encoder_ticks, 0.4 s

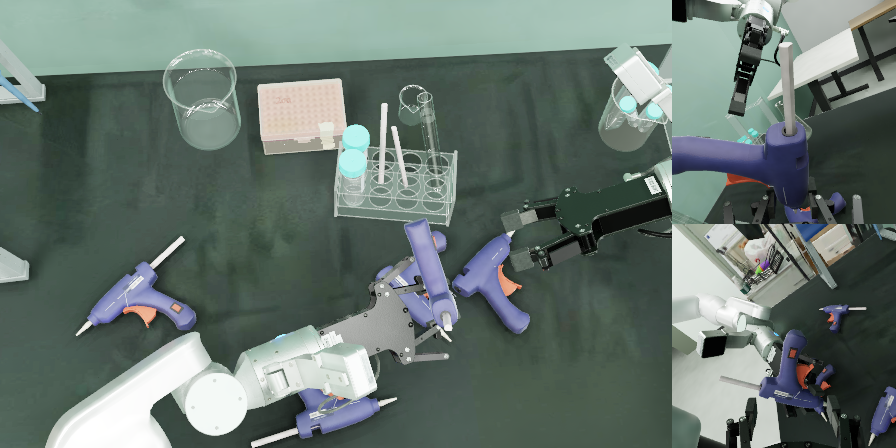R joints 75 56 -77 -78 73 40 72, 427 -107 294, -14 93 -34, 82 -8 -57, 67. L joints -34 46 66 -103 -17 -14 -11, 403 -38 194, 39 -92 -6, -84 -32 -44, 30. Camera 68 78 1071, 44 -1 -90, -2 -100 0
2902,2684,1177,1160,2882,2499,2864,67,1660,2567,2799,878,1852,1883,1925,30

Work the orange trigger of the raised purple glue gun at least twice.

2905,2661,1130,1189,2940,2507,2866,67,1672,2554,2802,909,1904,1815,1955,0
